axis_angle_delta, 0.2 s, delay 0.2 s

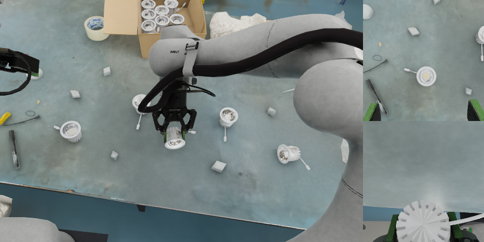R 375 5 78, -65 -9 -76, 20 -98 -5, 49. L 347 361 386, 46 0 -89, 3 -100 1, 85. Camera 4 0 848, 49 -1 -87, 9 -99 7

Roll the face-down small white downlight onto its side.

right position: 1.0 0.2 -3.7; rotation: -0.65 0.53 -0.54 6.8; gripper: 0.8
